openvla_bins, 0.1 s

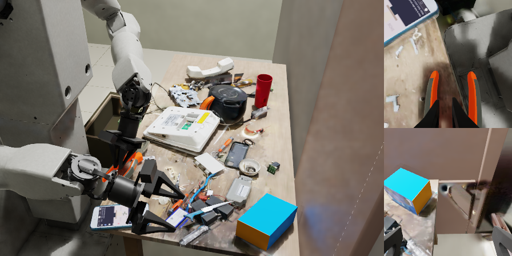R -37 181 772, 92 38 8, -18 61 -77, 89. L -216 109 1044, -26 96 10, -89 -28 36, 13. Camera 777, 2 -80 -61

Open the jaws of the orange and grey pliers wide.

128 128 128 128 128 128 253 126 132 130 131 130 127 6
